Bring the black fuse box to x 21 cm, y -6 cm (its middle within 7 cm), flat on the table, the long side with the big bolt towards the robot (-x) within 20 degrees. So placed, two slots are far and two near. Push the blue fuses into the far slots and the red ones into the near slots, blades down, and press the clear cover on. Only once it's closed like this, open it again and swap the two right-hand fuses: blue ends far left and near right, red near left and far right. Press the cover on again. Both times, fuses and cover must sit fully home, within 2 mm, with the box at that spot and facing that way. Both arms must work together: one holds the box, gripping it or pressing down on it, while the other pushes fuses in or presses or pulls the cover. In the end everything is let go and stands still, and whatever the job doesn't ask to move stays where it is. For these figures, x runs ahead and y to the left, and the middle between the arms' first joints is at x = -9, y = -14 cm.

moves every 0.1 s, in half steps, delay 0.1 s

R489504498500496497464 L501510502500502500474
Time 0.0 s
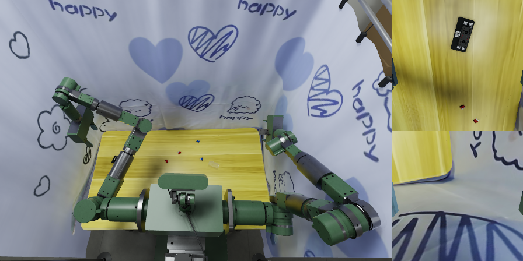C560 R586731385499581558503442581086e593630270 L377732374500600498501502600086e444708376

R481510495501494494464 L498520504500502497474
R489508496500496497481 L497514502500500497490
R488506497499496496495 L498512501e510494493
R479506496501494494500 L500518503500502500500e514494492
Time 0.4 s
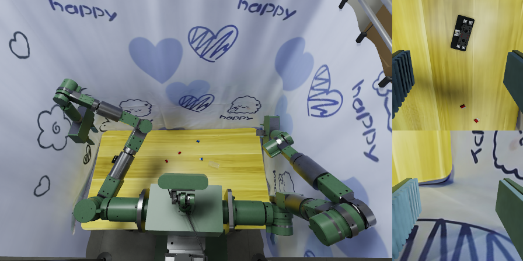C560 R582732384499581558498442581052e590629270 L376736374501600498502502600062e444709376

R476508495501492494500 L500520503500504500500
R478510494500492493500 L498520504500504497500
R478508494500492493500 L498522504
R485506497499494496500 L497516502
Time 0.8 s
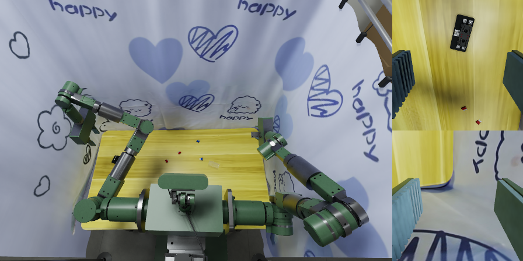C560 R576734383499581558491442581051e586629271 L377739375502600499504501600062e446710375

R483506498499496496500e472500499 L498516504499502498500
R478506497501494494500e463500498 L500520503
R478506497501492494500 L498522501502504499500e506502498
R478508497501492494500 L498520504e505500496
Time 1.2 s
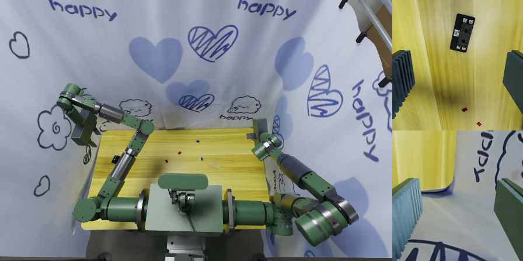C560 R572735383498581558486442581051e582629272 L377743375503600498506502600062e446711375

R478508497501492494500 L498520504500502497500
R478508497500492493500 L500520503
R478506497500494493500 L500520503499502498500
R483504498501496494500 L497516502
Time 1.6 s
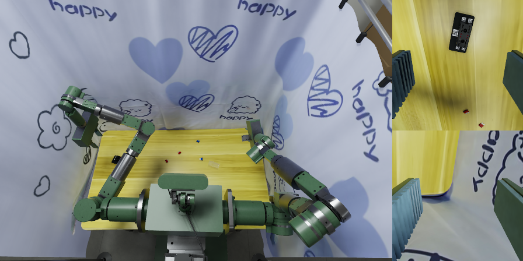C560 R565737382498582558478443579051e577629272 L377747375504600498508502600062e447713375

R483506498501494494500 L497518502500502497500
R479508496501492494500 L500520503
R478508494501492494500 L500520503500504500500
R478508497501492494500 L498522504
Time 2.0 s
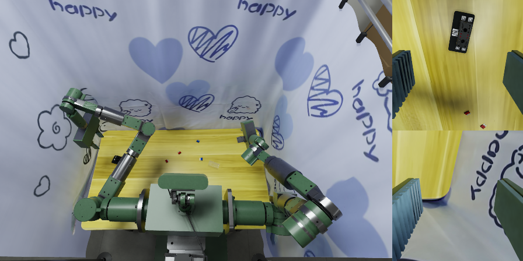C560 R560739382498581558472444578051e573630273 L377751376505600498510502599062e447715375

R478508497500494493500 L498522504500502497500
R476508495500494493500e469506496 L498522501
R478506497501492494500 L498520501500502497500
R486504498502494496500 L498514504
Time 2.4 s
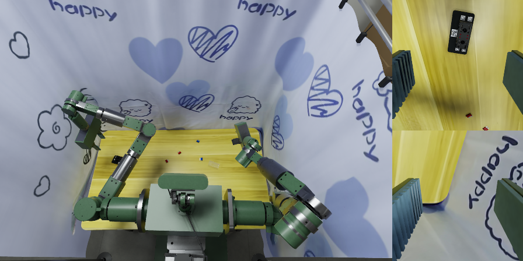C560 R555741381498582558466445577051e568630273 L377754376507600498512501599062e447717375

R485506497501494494500 L498516504
R479508496500492493500 L500522503499502498500
R478508497500492493500 L498522501499504498500
R478508497501492494500 L497522502500504497500
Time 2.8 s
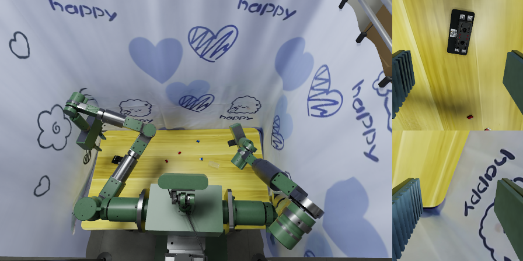C560 R551742380498582558460447574051e564631273 L377758376508600497513502599062e447719376

R478508497501492494500 L498522504
R479508496500492493500 L498522504502502499500
R478508497500492493500 L500522503e495522504
R479508499498492494500 L500526503499502498500e494526505
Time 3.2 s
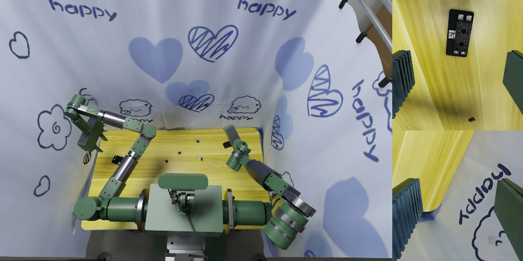C560 R544744379498582557452449571051e561632274 L377763377509600498516501599062e447722376

R480510497498490494500 L497530502498504497500
R479512496498488494500 L498530504500504497500
R479512496498488494500 L500528503500504497500
R479510496498490494500 L500528503
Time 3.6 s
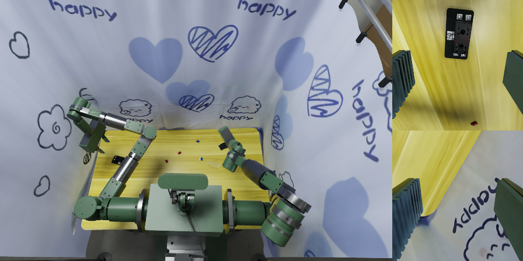C560 R540746379497583556446452569051e559632276 L378768378511599497518501598062e447726376

R488506497498494494500 L498520504
R489506498496492495500e513494520 L497520502500502497500
R486508498495488496500e522492529 L497528502500504497500
R485508497495488496500 L497530502500504497500
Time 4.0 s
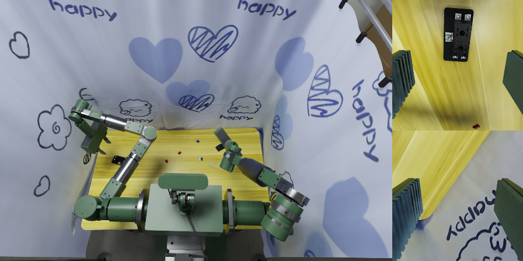C560 R535748378495585553438456565051e560631280 L378774378512599497521501598062e446729376

R486508498494490495500 L498528504
R486508498494490495500 L498528504500504497500e494528502
R492504499496492498500 L498520501e492524503
R492506499496492498500 L498522501
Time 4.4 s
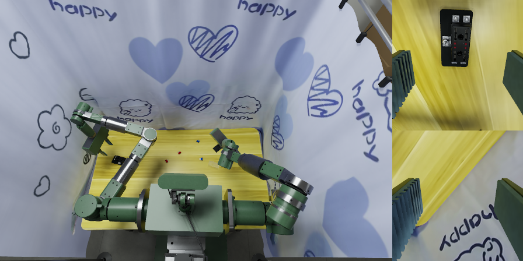C560 R532750378494587549433460563051e562630286 L377779379514599496524500597062e446733377

R488508497494488495500 L498528504499502498500
R486508498494488495500 L498530504500504497500
R486510498494488495500 L498528504
R488510497494488495500 L498526504499502498500
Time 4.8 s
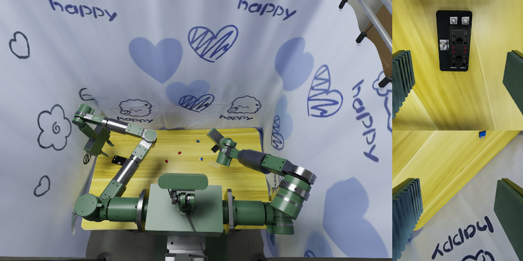C560 R528752377493590544426466558051e566630293 L377785380515599496526500597062e445736376

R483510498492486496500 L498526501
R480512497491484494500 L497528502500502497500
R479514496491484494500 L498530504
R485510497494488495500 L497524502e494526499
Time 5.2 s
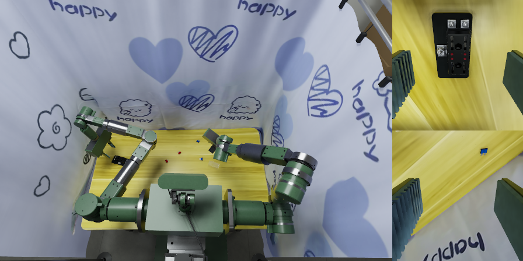C560 R524754376491592537419471552051e569630300 L377790380517599495527500596062e445739376

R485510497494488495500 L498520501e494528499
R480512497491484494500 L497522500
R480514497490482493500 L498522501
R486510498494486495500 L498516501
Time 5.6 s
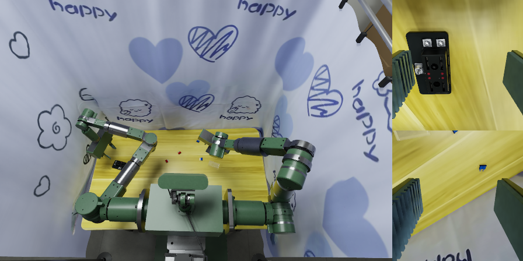C560 R519757375491595529412479542051e571632311 L377795380517598495527500596062e445744376

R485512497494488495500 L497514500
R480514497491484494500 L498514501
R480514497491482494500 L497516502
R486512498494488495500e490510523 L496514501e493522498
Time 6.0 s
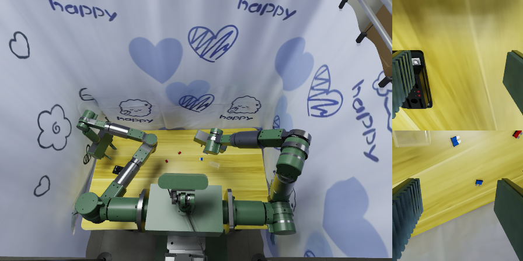C560 R515759375491597523408483534051e571634318 L377797380517598495527500596062e445745375

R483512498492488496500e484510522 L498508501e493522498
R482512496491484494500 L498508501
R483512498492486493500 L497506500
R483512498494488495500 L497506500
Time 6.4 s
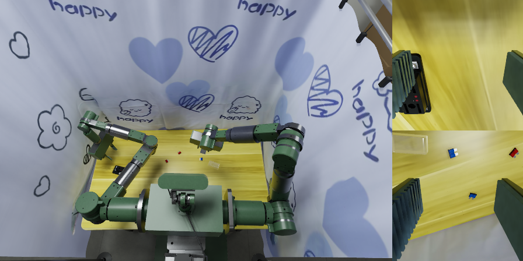C560 R511761374492598516404488525051e570637325 L377799380517598495527500596062e444748375

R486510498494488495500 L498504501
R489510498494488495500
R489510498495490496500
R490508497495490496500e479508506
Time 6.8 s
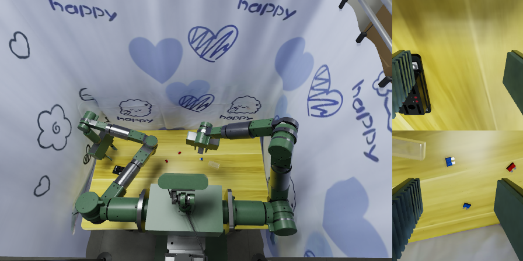C560 R507764373494599510402492516051e568640332 L377799380517598495527500596062e444749375

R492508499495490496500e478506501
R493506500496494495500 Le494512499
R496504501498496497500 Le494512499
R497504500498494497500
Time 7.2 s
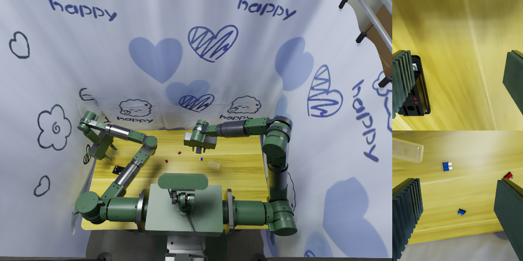C560 R505765373495600506401495511051e565642334 L377799380517599496527500596062e444750375

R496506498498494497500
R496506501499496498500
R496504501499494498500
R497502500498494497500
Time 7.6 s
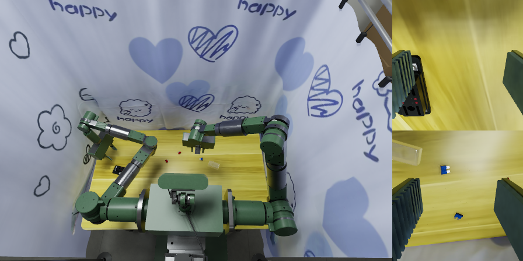C560 R503766373496600504400496506051e564643336 L377799380517599496527500596062e444750375

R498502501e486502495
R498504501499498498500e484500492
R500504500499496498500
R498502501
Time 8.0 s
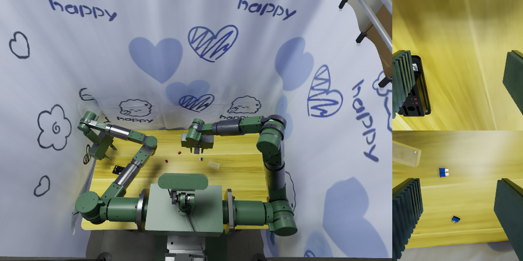C560 R502766372497600503400497504051e562644336 L377799380517599496527500596062e444750375

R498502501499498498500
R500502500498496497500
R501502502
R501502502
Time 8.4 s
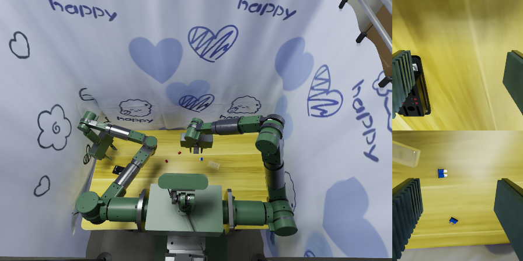C560 R501767372498600501400498502051e562645338 L377799380517599496527500596062e444750375

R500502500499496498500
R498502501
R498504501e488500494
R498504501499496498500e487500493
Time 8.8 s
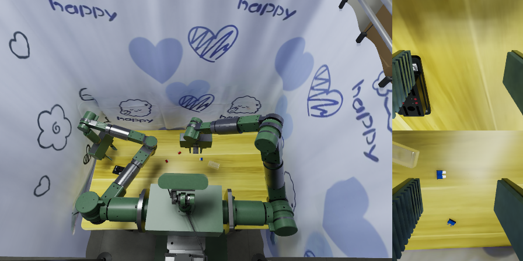C560 R501767372498600500400498500051e561646339 L377799380517599496527500596062e444750375

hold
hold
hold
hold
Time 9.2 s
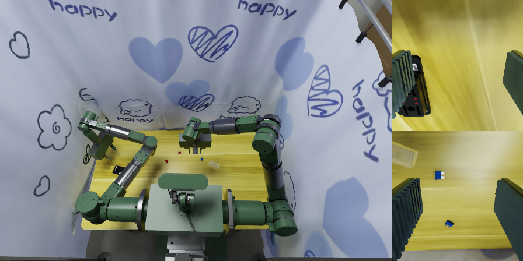C560 R500768372499600499400499499051e560646338 L377799380517599496527500596062e444748375

hold
Le507472502
Le515442506
Le515432506
Le511426504
Le511418504
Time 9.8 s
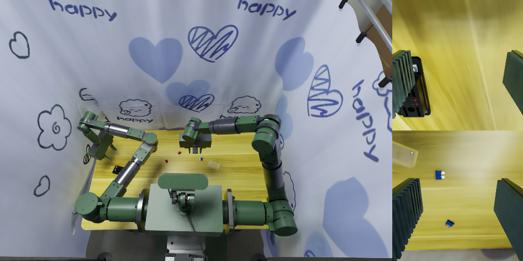C560 R500768372499600499400499499051e560646338 L376799380517598496526500597062e445739376

Le510410503
Le506404501
Le502400499
Le498398497
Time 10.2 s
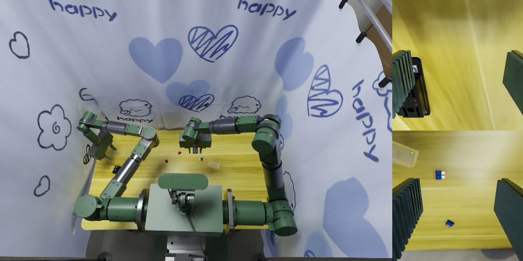C560 R500768372499600499400499499051e560646338 L376799380517598496526500597062e446728376

Le494398495
Le490398493
Le484398492
Le480398490
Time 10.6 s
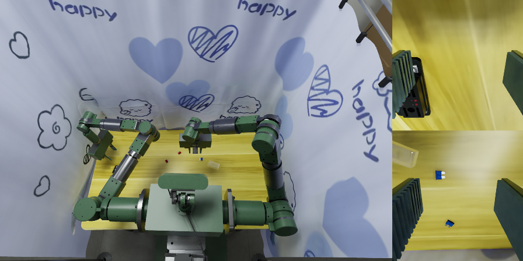C560 R500768372499600499400499499051e559646338 L376799380517598496526500596062e445712376

Le475400487
L504500502e471402485
L504500502e465404484
L504498502e461404482
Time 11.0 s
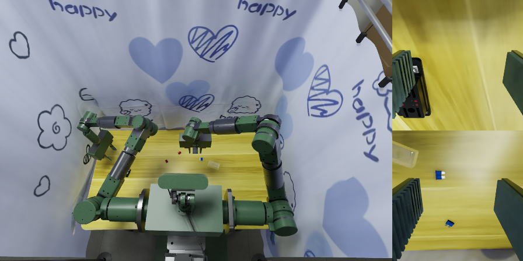C560 R500768372499600499400499499051e559646338 L376800380517598495526500597061e441698374

L504498502e457406480
L505500504e453410478
L505500504e447412477
L504498505e445416477
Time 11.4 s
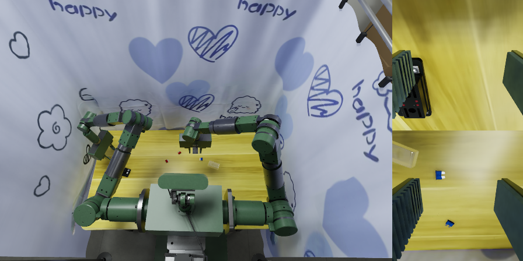C560 R500768372499600499400499499051e559646338 L376800380517598495526500597061e435686372

L504498505e441420475
L505498504e437422473
L505498506e433424471
L505498506e430430471
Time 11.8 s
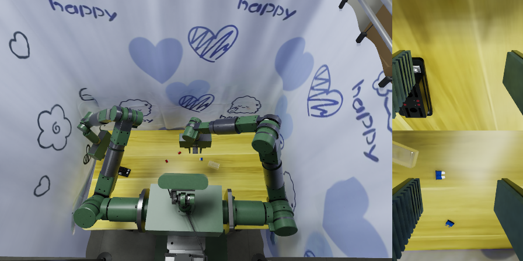C560 R500768372499600499400499499051e559646338 L376800380517598495526501597061e426675369

L504498505e427434470
L503498508e423438468
L503498508e419442466
L503498508e416446466
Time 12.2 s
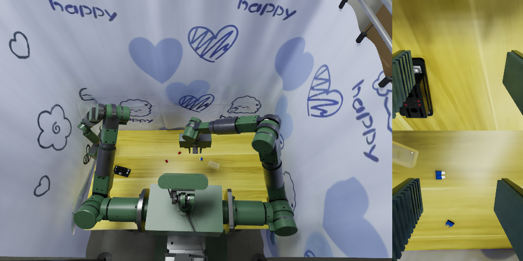C560 R500768372499600499400499499051e559646338 L376800379517598494526501597061e414664364

L504498509e416450466
L504498509
L504498509
L503500508
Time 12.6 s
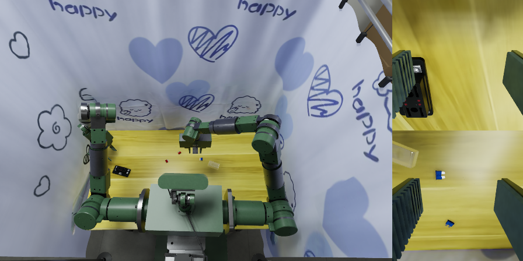C560 R500768372499600499400499499051e559646338 L376800380517598495526501596061e407659361

L501500504
hold
hold
hold
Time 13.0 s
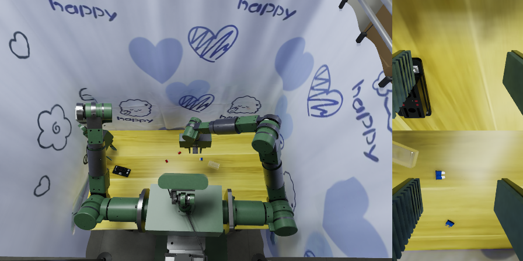C560 R500768372499600499400499499051e559646338 L376799380517599495527500596061e404658360

hold
hold
hold
hold
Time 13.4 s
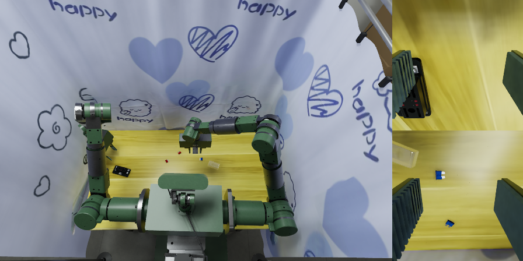C560 R500768372499600499400499499051e559646338 L376799380517599495527500596061e404658360

R497500500500498500500e498502501
R493504500500492500500e496504505
R490510503500484500500e495510514
R482514506498476501500e494516522
R478520507498470504500e492520526
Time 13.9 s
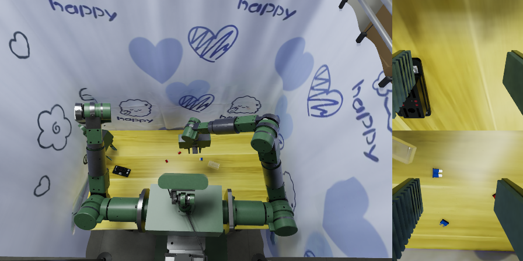C560 R499769373499600499401499490051e559647340 L376799380517599495527500596061e404658360

R472524506498464504500e490524530
R468526507498458504500e490530536
R462530506498454504500e488536540
R459534506499452506500e487540543
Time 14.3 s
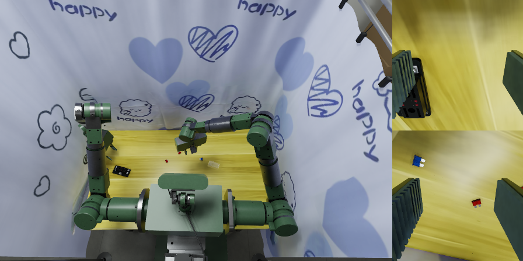C560 R491775375496600497410495456051e556654348 L376799380517599495527500596061e404658360

R456536506498448507500e487544543
R454538505499444508500e484548542
R452540504500444510500e486550541
R453540501500444510500e486554541
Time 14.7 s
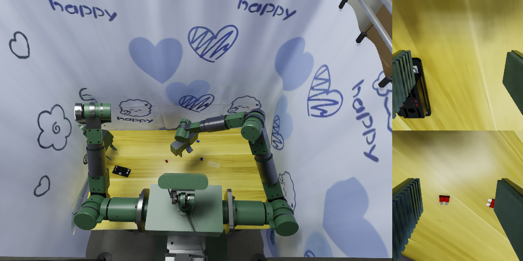C560 R482783376492600495437491423051e553664357 L376799380517599495527500596061e404658360

R450540500500444510500e485556539
R449542499500444510500e482558536
R450542498503444510500e484558535
R452540496504446512500e486558531
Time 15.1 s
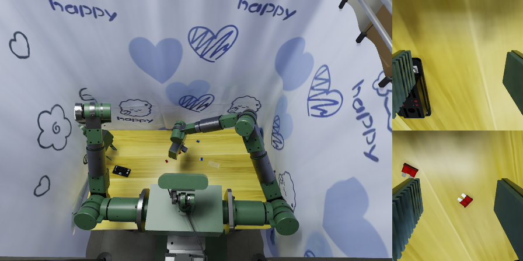C560 R472790377487599492472489405051e551674364 L376799380517599495527500596061e404658360

R452538494503448513500e486556528
R455536494504452512500e487554525
R458534494504456512500e489552521
R461530492504458512500e489550518
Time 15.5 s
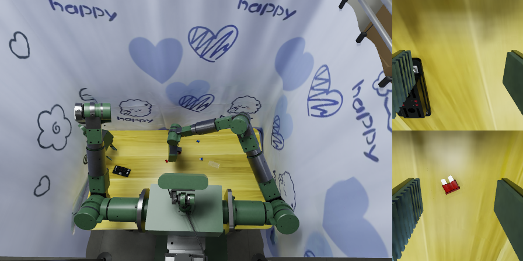C560 R461799376481598489517492402051e547687370 L376799380517599495527500596061e404658360

R465528494504464509500e489546516
R470524493504468509500e488540511
R474520492503474508500e492532509
R479516496502480506500e492528506
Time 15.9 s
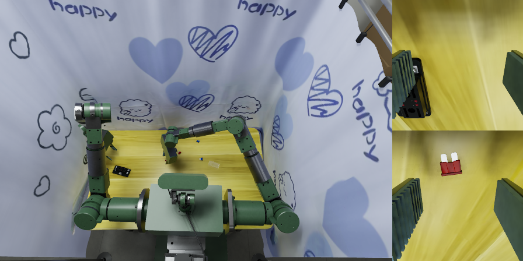C560 R455804375478597487539497408051e546695373 L376799380517599495527500596061e404658360

R485512497502484506500e496520505
R490506497500492503500e497512502
R496502498e498504501
hold
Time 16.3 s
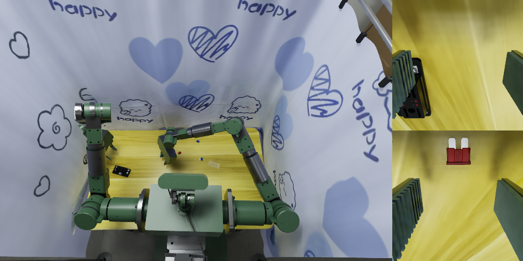C560 R452805374476596486548499412051e545699373 L376799380517599495527500596061e403658360

hold
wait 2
L508500491499502496495
L517502482498502494495
Re489480488 L513500487
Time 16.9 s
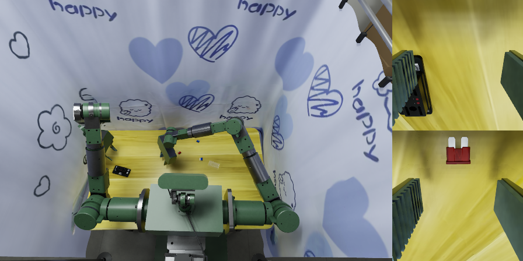C560 R452805374476596486548499412051e544699373 L377800379518598495527500596058e402657359

Re486476485 L513500487498498494500
L515502481498498491500
L519502478498500491500
L519500478498500491500
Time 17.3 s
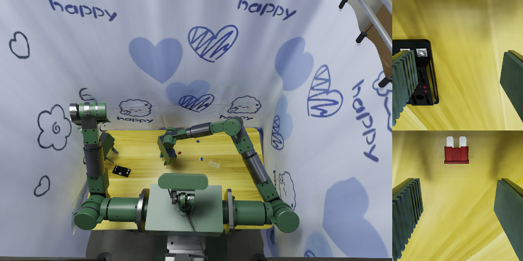C560 R452806374476596486548499412051e543697372 L380800375523597494527500596058e400657359

L512500486498500494500
Re490482487 L512500486498498494500
Re489482488 L517500482498498491500
L519502478498500491500
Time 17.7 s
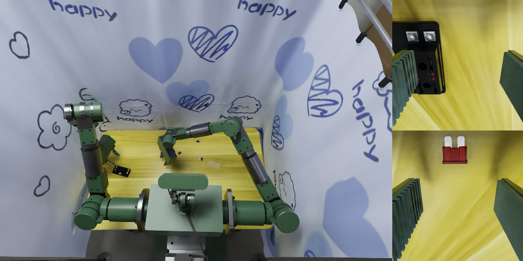C560 R452806374476596486548499412051e542695371 L384800371529595492526500597057e396656358

L519502478498500491500
L513500485498498494500
L513502485498498494500
L517504479498500491500
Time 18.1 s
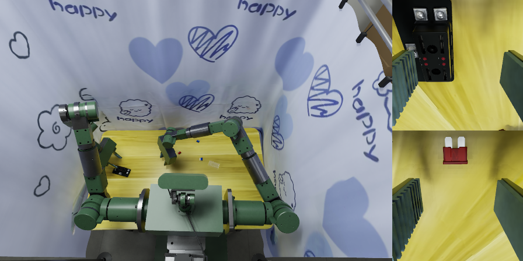C560 R452806374476596486548499412051e542695371 L388801367534594491526500597057e392656357

L517504479498500491500
L517504479497498492500
R500506500501500502480 L515510481498500494491
R502514499500498500480 L515516483499500496491
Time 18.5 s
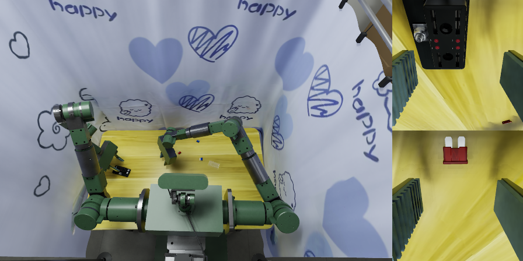C560 R452806374475596486548499412037e541695370 L391802363540591490526500597052e387656357

R502516499502498499493 L513516485
R503522500e492506499 L512518489
R503526500 L510520493
R503520500 L506514495
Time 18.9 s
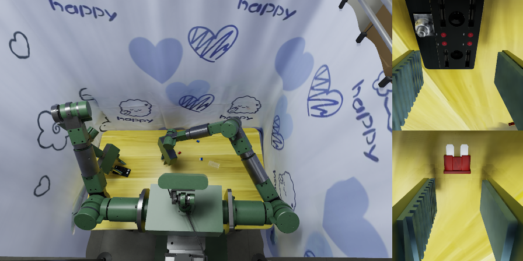C560 R452810374476596487548500413031e541696370 L394806360541591490525500597050e384658359

R501514502 L506512495
R498512504 L508516497
R498510501 L506514498
R500506500 L503510498
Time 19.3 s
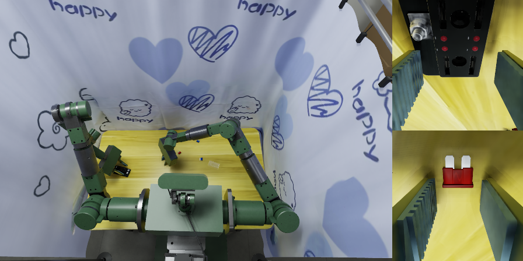C560 R452813374476596487548500413031e540698371 L395808360541591490525500597050e383660360

R498502501498498501478 L502504499500500500464
R498502501498498501478 L500500500500500500464
R500500500500500500492 L500500500500500500481
R500500500500500500492 L500500500500500500486
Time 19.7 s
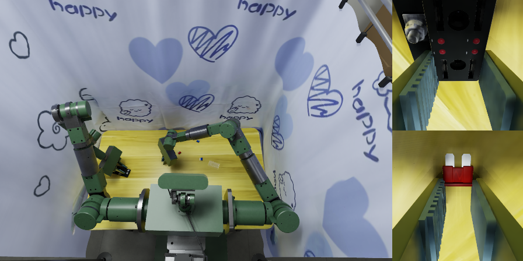C560 R452813374475596486549500413018e540699371 L395809360541591490526500597028e382661361

R502506503500498500492 L500500500500500500486
L500500500500500500486
hold
hold
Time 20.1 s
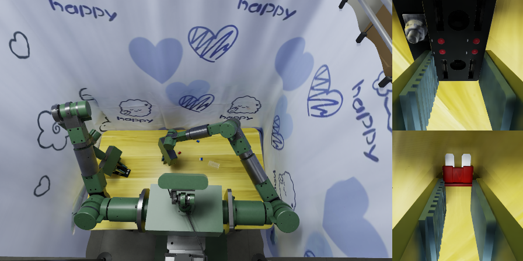C560 R452813375475596486549500413018e540699371 L395809360541591490526500597028e383661361

hold
R500494500 L500496500
R499490498502498499490 L500492500
R507490502503494498490 L510488500
R512490506503492498490 L520486500
R513488507503492498490 L523484500
